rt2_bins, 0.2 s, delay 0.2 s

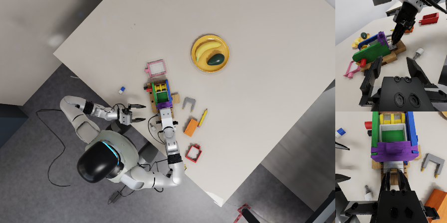R 288 -26 44, 41 58 -70, 81 -58 -1, 16. L 210 49 64, 72 -65 -26, -69 -60 -40, 61. Camera 266 -65 1327, 3 3 -100, 71 -70 0

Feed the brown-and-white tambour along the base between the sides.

0 128 128 128 128 128 128 255 128 128 128 128 128 128 69
